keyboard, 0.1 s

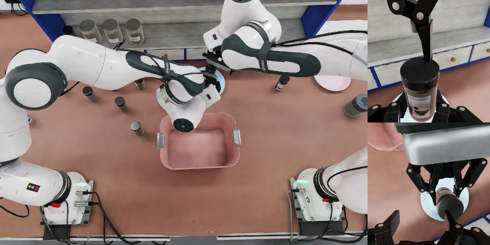R 152 796 525, 1 100 0, -88 1 47, 72. L 106 872 540, 32 46 83, 93 0 -36, 43. Camera 1045, -1 94 35, 100 1 0

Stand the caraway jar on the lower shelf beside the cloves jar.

R> d8 f3 w2 L> a12 w8 q2 x40
